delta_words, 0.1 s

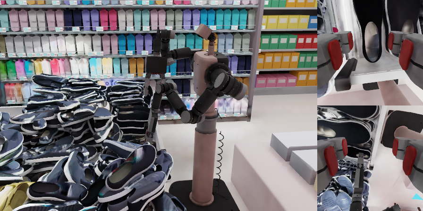R -31 597 1856, -6 98 -17, 97 10 23, 106. L -77 874 1612, -20 98 9, 0 -10 100, 86. Camera 1015, 0 34 94, 100 0 0

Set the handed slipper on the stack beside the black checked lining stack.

L left 1 down 3 away 2 ccw 1 tipleft 2 open 1
